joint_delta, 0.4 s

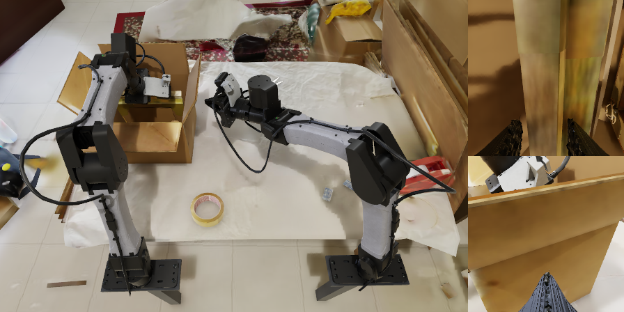R joints 40 114 84 17 -22 -4, 418 118 240, 46 86 -21, 88 -48 -1, 0. L joints 2 116 112 -56 1 93, 507 325 193, 51 0 -86, -86 3 -51, 32. Camera -162 49 844, 55 0 -84, -2 -100 -1

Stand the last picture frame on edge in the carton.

L499535491584502491499
